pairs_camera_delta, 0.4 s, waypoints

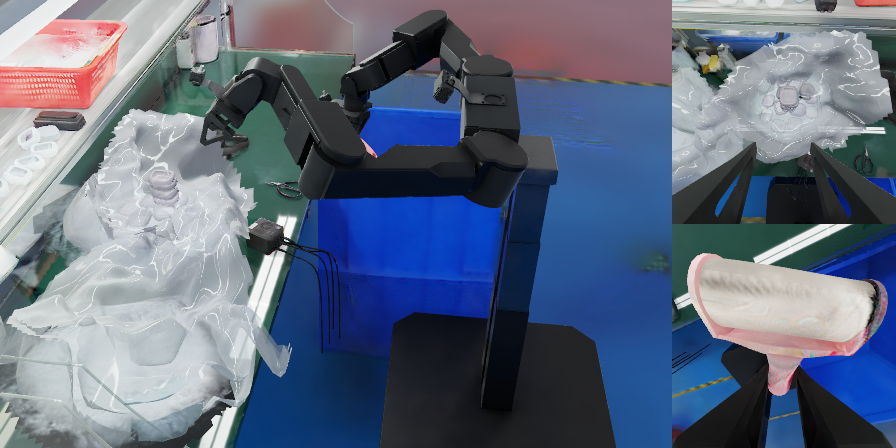R 46 -245 2164, -3 82 57, 49 -49 72, 29. L -261 -188 1598, -64 58 51, 12 -57 81, 61. Camera 1107, 0 -83 -56

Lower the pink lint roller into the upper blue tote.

R: position x=+114 y=-21 z=+98 rotation rx=+0.7 ry=-2.0 rz=+1.0 grip=-10 | L: position x=+0 y=+0 z=+0 rotation rx=+0.0 ry=+0.1 rz=+0.0 grip=+1
